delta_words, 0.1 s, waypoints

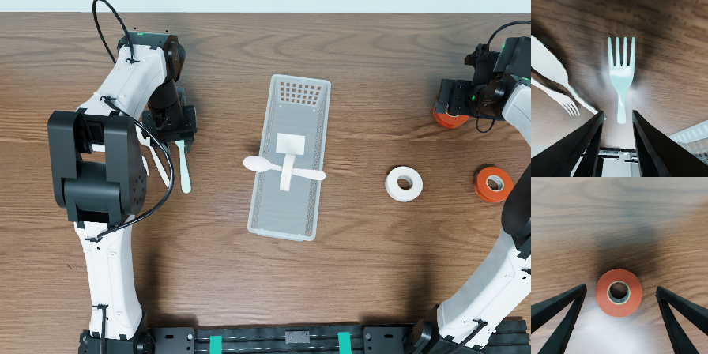R 423 742 442, 8 86 50, 99 0 -14, 92. L -184 754 332, 2 96 -28, 99 3 16, 38. Camera 792, 0 94 34, 100 0 0

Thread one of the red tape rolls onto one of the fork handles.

R left 3 down 33 near 6 tipnear 2 tipleft 1 open 1 L right 3 down 23 away 2 tipnear 1 tipright 1 open 1
